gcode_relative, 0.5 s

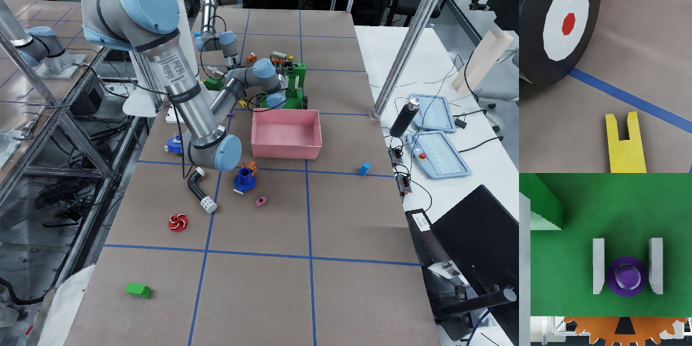R 444 44 283, 2 100 0, -100 2 1, 65. L 248 80 26, 22 -35 -91, -89 -46 -4, 47. Camera 420 -1132 1012, -3 57 -82, 100 5 0

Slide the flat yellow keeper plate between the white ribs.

T1 G91 G1 X0.0 Y0.0 Z0.0 A0.0 B0.0 C0.0 S64.7
T2 G91 G1 X-0.3 Y0.6 Z0.1 A-0.3 B0.1 C-0.1 S47.7
